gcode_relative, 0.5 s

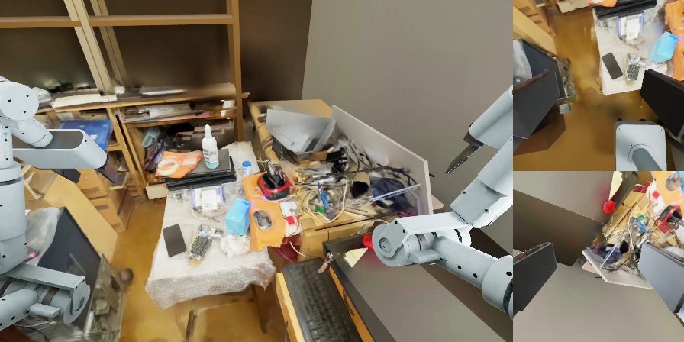R 485 -424 548, 39 -4 -92, 62 75 24, 88. L 614 417 456, 48 2 -88, 2 -100 -2, 88. Base. Camera 117 2 835, 81 0 -59, 0 -100 0

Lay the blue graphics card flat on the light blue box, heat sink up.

M100 (base) 25.2 1.9 -0.8
